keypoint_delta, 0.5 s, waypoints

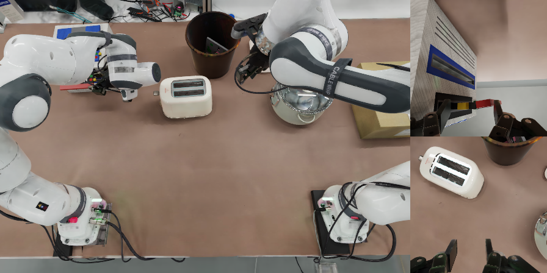R 133 679 458, -20 98 6, 84 14 52, 41. L -487 897 589, -87 45 19, -20 1 -98, 58. Camera 1061, -1 94 35, 100 1 0

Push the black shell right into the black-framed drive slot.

R500500500504501502496499497 L499499496500501528513502515
